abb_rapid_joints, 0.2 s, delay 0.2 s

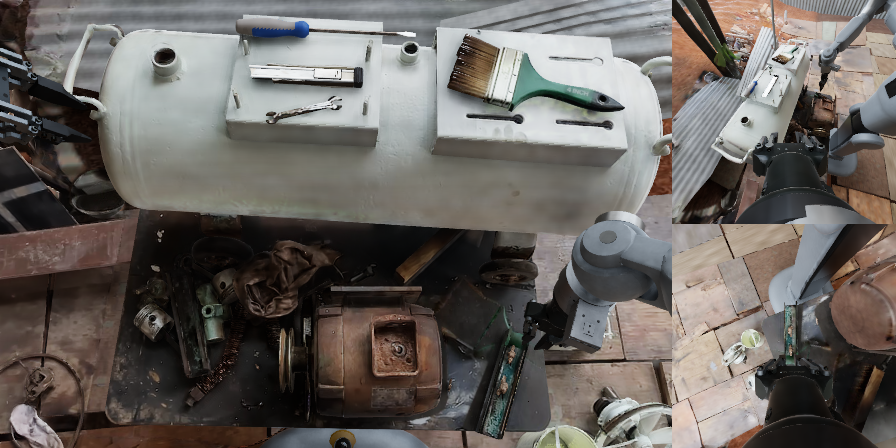R joints -134 -25 61 117 -13 20 -54, 263 -310 87, -16 7 -98, 40 91 0, 19. L joints 78 30 -48 -89 -65 24 80, 439 292 501, 15 -56 -81, -96 -26 0, 42. Camera 102 17 1013, 38 0 -92, -1 -100 0
T_ROB_R: MoveAbsJ [-133.6,-24.5,61.5,117.4,-12.9,19.9,-54.5], vmax, fine, tool0;
T_ROB_R: g_MoveTo 18.8;
T_ROB_L: MoveAbsJ [78.3,30.0,-47.9,-88.6,-64.8,24.3,80.2], vmax, fine, tool0;
T_ROB_L: g_MoveTo 42.3;

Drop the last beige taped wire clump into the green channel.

T_ROB_R: MoveAbsJ [-120.1,-18.0,61.6,116.8,-4.5,29.8,-66.4], vmax, fine, tool0;
T_ROB_R: g_MoveTo 38.3;
T_ROB_L: g_MoveTo 42.9;
